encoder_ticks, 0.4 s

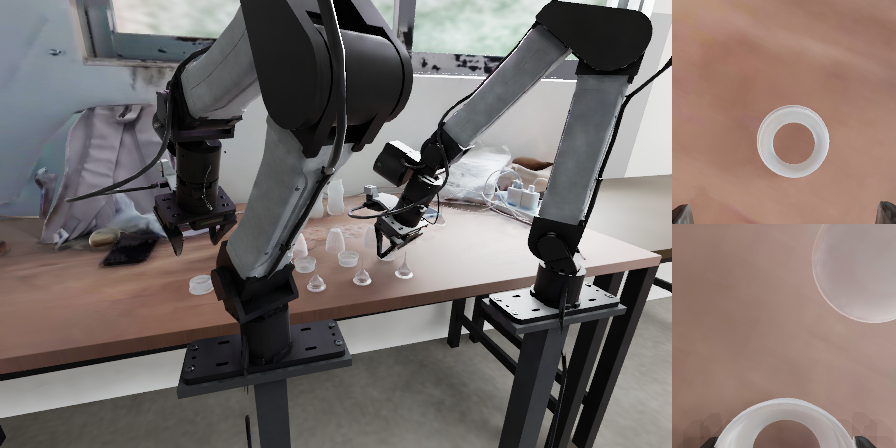R joints 39 86 37 -16 3 9, 247 -43 24, 36 22 -91, 49 -87 -1, 43. L joints 28 53 35 -46 0 0, 193 334 101, 38 20 -90, 47 -88 0, 60. Camera -369 230 324, 91 -23 -34, -24 -97 0
2491,3032,2469,1871,2087,2149,43,2368,2655,2450,1521,2050,2049,60

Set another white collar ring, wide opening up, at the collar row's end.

2492,3032,2467,1871,2092,2149,35,2368,2655,2449,1521,2050,2049,60
